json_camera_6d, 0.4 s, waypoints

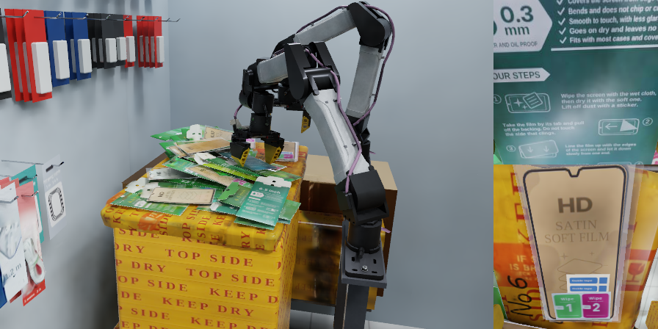R 121 -112 1391, -2 94 35, 99 6 -11, 94. L 24 -8 1258, -12 96 25, 78 -6 62, 93. Camera 513, 0 -92 -39
{"right": {"position": [0.121, -0.112, 1.391], "rotation": [0.126, -0.341, 0.932, 0.992, 0.057, -0.113], "gripper": 0.094}, "left": {"position": [0.024, -0.008, 1.258], "rotation": [-0.612, -0.273, 0.742, 0.781, -0.061, 0.621], "gripper": 0.093}}

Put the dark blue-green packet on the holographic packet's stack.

{"right": {"position": [0.121, -0.112, 1.391], "rotation": [0.126, -0.341, 0.932, 0.992, 0.057, -0.113], "gripper": 0.094}, "left": {"position": [0.025, -0.013, 1.257], "rotation": [-0.612, -0.270, 0.743, 0.781, -0.062, 0.621], "gripper": 0.083}}
